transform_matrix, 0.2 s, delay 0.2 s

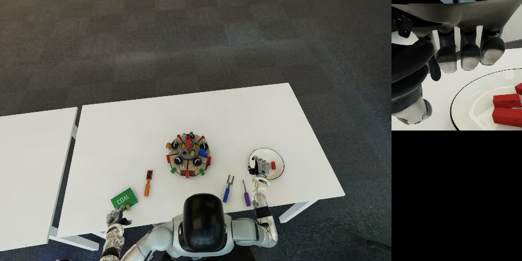R 342 -256 99, 54 28 -80, -79 49 -36, 32, tips -13 -74 136, -14 -119 135, 2 -82 86, 16 -84 82, 28 -86 76. L 116 336 68, 23 -42 -88, 87 49 0, 54, tips 12 64 139, 10 132 135, 17 82 84, 30 83 78, 44 87 71. Camera -136 10 1121, 56 0 -83, -2 -100 -2
right matrix: -0.290 -0.794 0.535 0.342 -0.824 0.491 0.283 -0.256 -0.488 -0.359 -0.796 0.099; gripper: 0.032; thumb: -0.013 -0.074 0.136; index: -0.014 -0.119 0.135; middle: 0.002 -0.082 0.086; ring: 0.016 -0.084 0.082; little: 0.028 -0.086 0.076
left matrix: -0.429 0.874 0.228 0.116 0.768 0.486 -0.417 0.336 -0.476 -0.003 -0.880 0.068; gripper: 0.054; thumb: 0.012 0.064 0.139; index: 0.010 0.132 0.135; middle: 0.017 0.082 0.084; ring: 0.030 0.083 0.078; little: 0.044 0.087 0.071

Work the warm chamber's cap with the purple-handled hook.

right matrix: -0.200 -0.772 0.603 0.322 -0.960 0.278 0.039 -0.274 -0.198 -0.571 -0.797 0.120; gripper: 0.034; thumb: -0.013 -0.075 0.136
left matrix: -0.429 0.874 0.228 0.116 0.768 0.486 -0.417 0.336 -0.475 -0.004 -0.880 0.068; gripper: 0.057; thumb: 0.012 0.065 0.139; index: 0.010 0.131 0.135
